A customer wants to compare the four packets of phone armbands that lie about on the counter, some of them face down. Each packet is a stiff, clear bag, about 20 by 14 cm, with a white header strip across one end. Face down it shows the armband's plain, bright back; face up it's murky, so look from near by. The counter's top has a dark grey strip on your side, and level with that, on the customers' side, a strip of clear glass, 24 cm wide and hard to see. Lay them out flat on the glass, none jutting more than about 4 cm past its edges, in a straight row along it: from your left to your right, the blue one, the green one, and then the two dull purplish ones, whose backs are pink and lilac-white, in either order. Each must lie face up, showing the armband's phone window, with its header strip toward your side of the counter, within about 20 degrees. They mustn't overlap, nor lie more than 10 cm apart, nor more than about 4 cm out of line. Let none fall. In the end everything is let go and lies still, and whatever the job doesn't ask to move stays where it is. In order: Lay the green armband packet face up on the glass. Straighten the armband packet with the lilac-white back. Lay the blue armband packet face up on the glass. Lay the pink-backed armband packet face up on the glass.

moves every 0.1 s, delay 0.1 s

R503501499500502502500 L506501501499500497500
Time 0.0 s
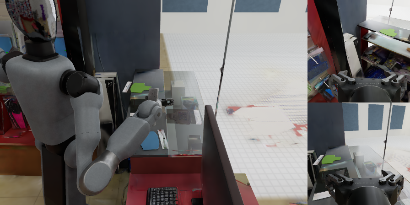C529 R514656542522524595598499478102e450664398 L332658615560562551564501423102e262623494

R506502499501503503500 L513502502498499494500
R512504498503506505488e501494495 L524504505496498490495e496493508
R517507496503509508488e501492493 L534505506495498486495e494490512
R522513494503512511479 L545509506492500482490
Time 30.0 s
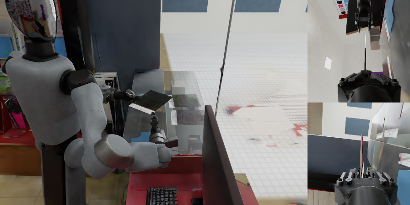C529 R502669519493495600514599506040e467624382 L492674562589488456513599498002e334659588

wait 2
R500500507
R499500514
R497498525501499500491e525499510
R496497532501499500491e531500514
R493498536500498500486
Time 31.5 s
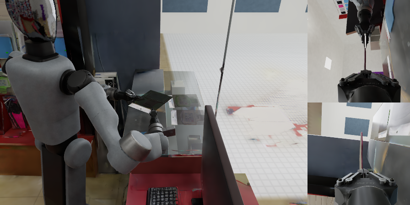C529 R501670540494495600514599505003e483627391 L492674562589488456513599498002e334658588

R499499501
R498499501
R499499501
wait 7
L500501499500500500514
L499501499500500500509
L496501501500500500524
L493500506500500500518e495492506
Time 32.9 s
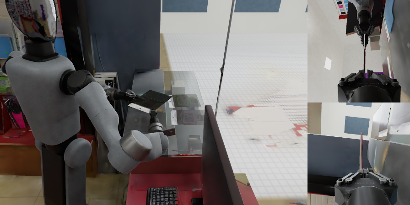C529 R501669540493495600514599506002e483627391 L492674562589488456513599498012e333658588

R507500496500502500498 L480502514500500500523e484487507
R511500493501504500498 L470502520500499500514
R523503485501511500498 L471504519500499501512
R533506477501518500498 L477502512500499500506
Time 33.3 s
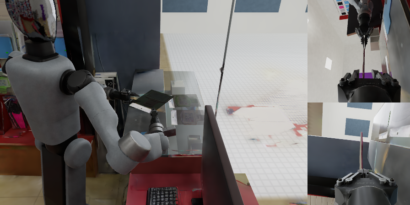C529 R504669539497495600515599506002e480628390 L484675567589488456513599498036e327655590

R542510468500527500498 L488499507
R547511462499532500498 L496500505
R546513457496532500498 L500498503e501491507
R545513455493531501498e447512489 L500498503e502489508
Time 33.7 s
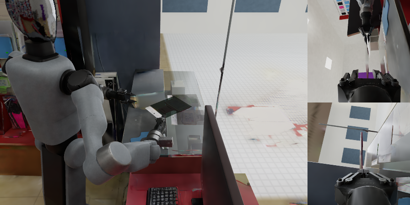C529 R522673526535496594517599498002e464632383 L479675568589488456513599498041e323653590

R541514454490527503498e455505491 L499500504
R539514454488524504498 L499500503
R531514463488518504498 L499500502
R523514471491513503498
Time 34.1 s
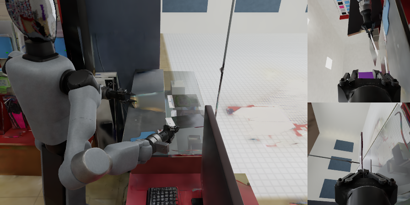C529 R540681508567512574508597477002e449633380 L479675569589488456513599498041e323651592

R514512482494507502498 Le503490507
R507511489496504501498 Le503490507
R504507494
R502504497
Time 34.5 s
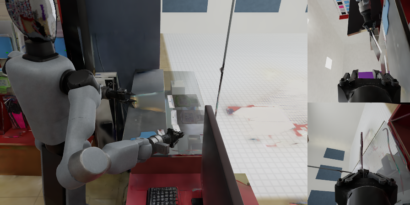C529 R545685501573519566503595469002e448632379 L479675569589488456513599498041e324649593

R502501499
R501501499
R501501498
R501501498
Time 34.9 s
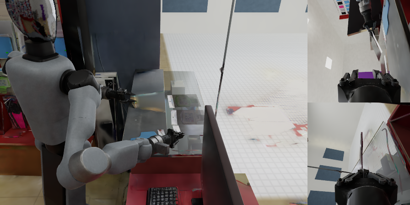C529 R545685501573519566503595469002e448632380 L479675569589488457513599498041e324648593

R501501498
hold
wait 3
R500503500
R500505500
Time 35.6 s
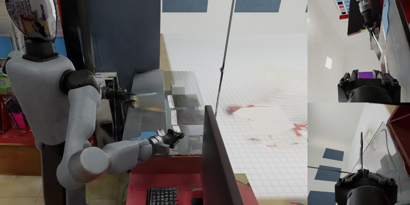C529 R545686501573519565503595469002e448632380 L479675569589488457513599498041e324648593

R500507501501500503514
R500508501501501506506
R501506501501502512517
R501502503501503516512
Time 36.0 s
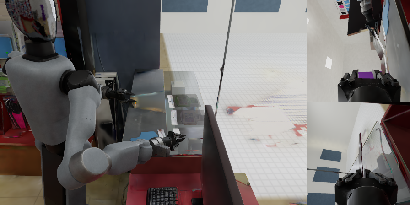C529 R546690500573524564495595469010e449633380 L479675569589488457513599498041e324648593

R502499500500503516518
R502501496499502517511
R502501489497502513511
R502499486496501508506
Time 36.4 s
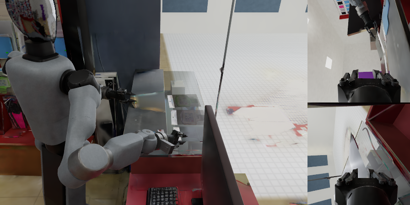C529 R547692498568542560471590469028e449630379 L479675569589488457513599498041e324648593

R501495483497500504507e482498497
R501490480498500502505e475501497
R502486484500501501507
R501484491500500500505
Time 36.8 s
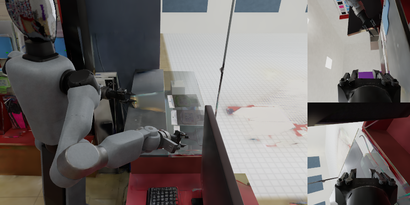C529 R548690491565549558465587466036e444628378 L479675569589488457513599498041e324648593

R499491497
R499497500e494505501
R498500501e495506501
R499498502
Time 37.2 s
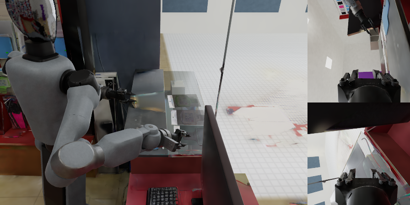C529 R548687489565549558465587466040e441627377 L479675569589488457513599498041e324648593

R499499502
R499499502
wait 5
R498494500 L504501494496501502500
R496488499501499499500 L507501488492501504500
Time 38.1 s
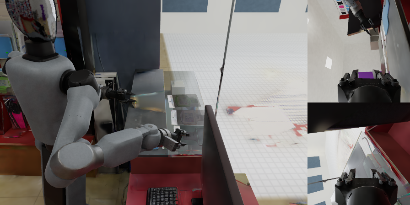C529 R548687489565549558465587466040e440628377 L479675569589488457513599498041e324648593

R493480505502496497500 L513502475485503507509
R491476511503494495500e485506501 L517503466480504509509
R486468523505490492500e487510503 L524505452473505512516
R484464531507487490500 L528505445467505514512
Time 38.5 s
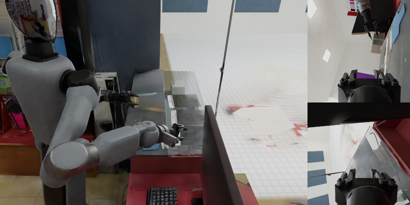C529 R545680492563545563470589466040e436628377 L484676561589487457503597478047e328651593

R480463543509483487500 L529507437466506518518
R478466551510480486500 L530509437468506521512
R474470553512479487500 L530509437472505524518e531521485
R472471551513479487500e527522510 L529512436475505528512e532522481
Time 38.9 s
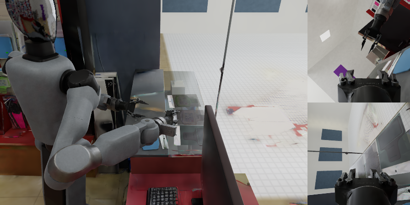C529 R534662512549522584498597476040e440633379 L497680533590493457473568432069e343659589

R467473549513479487500e529524512 L528510438479502531518
R465471548514479487500 L528511439483500533512
R463473545515479489500 L526513441487498531516
R463475543515480490500 L525516448490497528510e551513471
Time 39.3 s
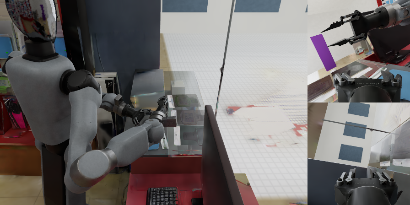C529 R519649532522496597521598499040e452641384 L507687508586523455450526417089e359665581

R469481536513484492500 L521517461492496521511e542510472
R474484530511487494500 L519517472494496516506
R482490521508491496500e532501514 L513519485497497511505
R488493514505493497500e527496510 L510513491498498505500
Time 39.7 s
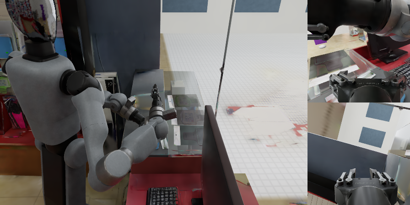C529 R506640545500477597530593522040e466647391 L514692492579543456450503414100e375668572

R495499507501496498500 L505510500500498503500e507495501
R500501502 L502504500e505494504
hold
hold
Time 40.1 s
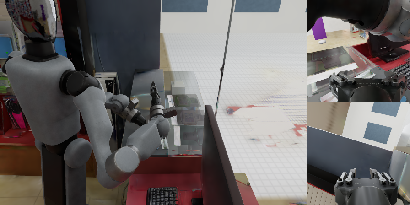C529 R503639548495474597531592526040e472646393 L516695491578546457451500413101e378667571

hold
L502510500
L502519500
L500522500
L500518500e501496504
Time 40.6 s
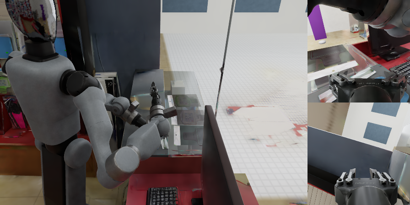C529 R504639548495475597531592526040e472646393 L516699491578546457451501413101e378667571

L498510503e500493508
L495506508
L488503515
L482503519
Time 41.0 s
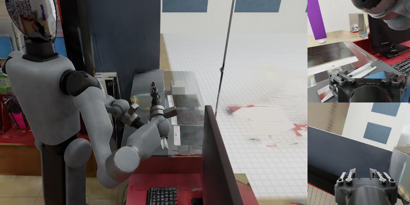C529 R504639548494475597531592526040e472646393 L515702492578545457451501413101e376666573

L478503524
L475503526
L474503527
L474503528
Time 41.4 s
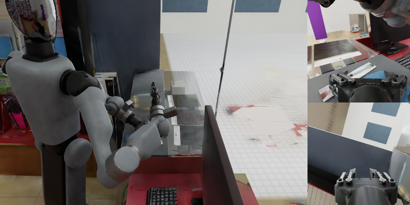C529 R504639548494475597531592526040e472646393 L506702501578545456451500413102e367665579

L476503525
L478504523
L484504516
L489504511
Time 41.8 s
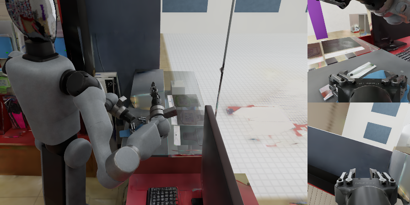C529 R504639548494475597531592526040e472646393 L498701510578545456451501413102e357662584

L494498506
L497492503
L499485501
L500479499
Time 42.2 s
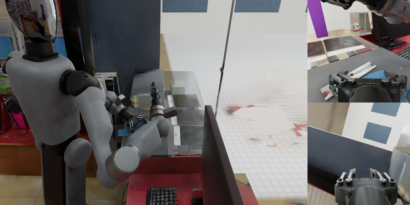C529 R504639548494475597531592526040e472646393 L496700513577546457451500413102e354661586

L490477504507505494493
L479476508514509490493e483474522
L461485515524514484479
L449491516532519479483
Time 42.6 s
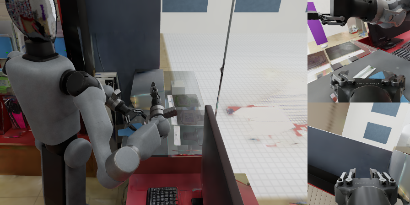C529 R504639548494475597531592526040e472646393 L490692517579544457445519419094e349654592

L442499518535520479473
L444495516534520478481e443472508
L443495516534520478473e440478499
L444496517533519478481
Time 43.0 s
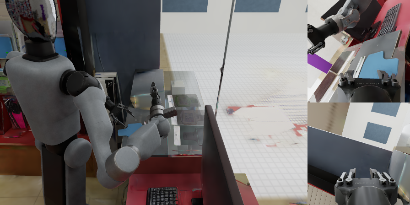C529 R504639548494475597531592526040e472646393 L469692528580540456443572460064e328640598

L448499517529517476481
L451503517524515475489
L462509513515510481494e458498480
L474510512508505485500e473504483
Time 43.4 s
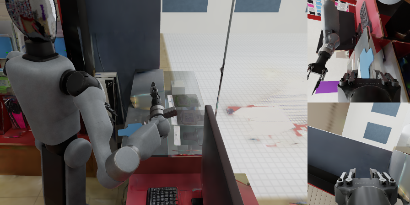C529 R504639548494475597531592526040e472646393 L450692537582529451470595506043e306632594

L489506508503502492500
L496505506
hold
hold
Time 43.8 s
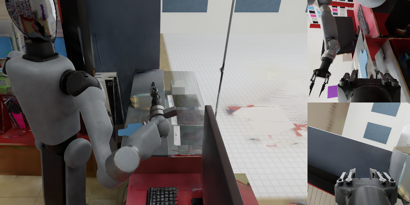C529 R504639548494475597531592526040e472646393 L445694539583523449479597511042e301633591

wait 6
L501508496496500494500
L502516493493500488500
L506527489491500489494
L512526487491500489494
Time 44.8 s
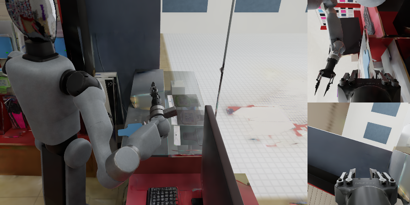C529 R504639548494475597531592526040e472646393 L447696537585509448492600504041e303638590

L520517484495500493486
L524512485498499498488
L522502487499499498487e515521493
L515502489499500499493e510517492
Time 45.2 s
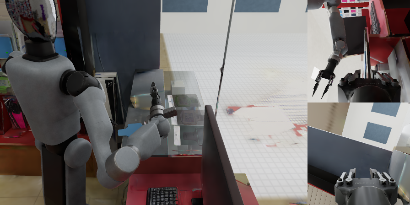C529 R504639548494475597531592526040e472646393 L456701530585498448501600498027e313649589

L507502495499500500476
L502499498500500499478
L500500500500500500488
hold
